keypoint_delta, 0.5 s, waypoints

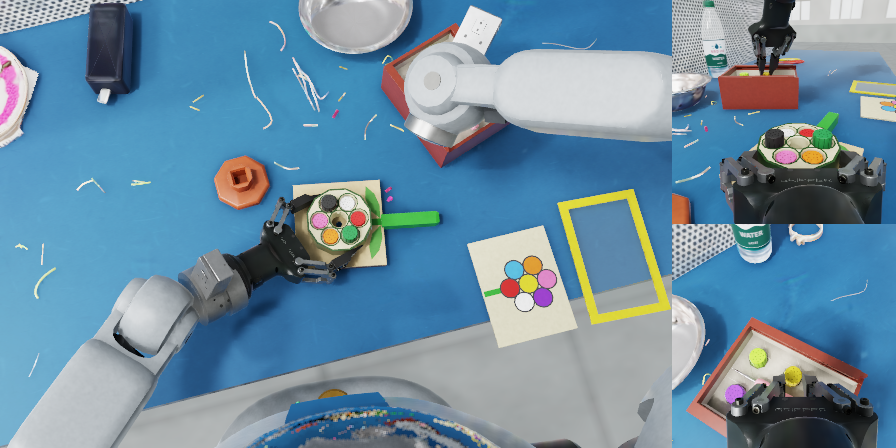R 186 964 478, 23 87 44, 88 0 -47, 20. L 10 1000 283, 79 33 52, 55 0 -83, 90. Camera 1021, 0 96 27, 100 0 0

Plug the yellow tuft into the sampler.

R498468497516499491481499511 L499501500477502533522502466
